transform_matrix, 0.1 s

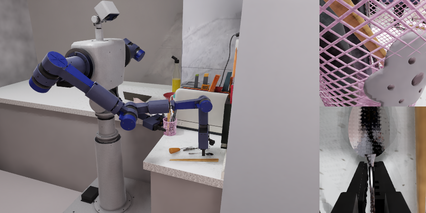R 597 -47 17, 7 1 -100, 17 -99 0, 5. L 344 145 37, 94 -34 -8, -34 -94 1, 81. Camera 756 -1148 670, -32 88 -34, 94 34 0
right matrix: 0.983 0.170 0.066 0.597 0.169 -0.986 0.011 -0.047 0.067 0.000 -0.998 0.017; gripper: 0.005
left matrix: 0.075 -0.341 0.937 0.344 -0.020 -0.940 -0.341 0.145 0.997 0.007 -0.078 0.037; gripper: 0.081

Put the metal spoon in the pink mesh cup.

right matrix: 0.973 0.204 0.109 0.589 0.199 -0.979 0.048 -0.041 0.116 -0.025 -0.993 0.045; gripper: 0.001
left gripper: 0.074
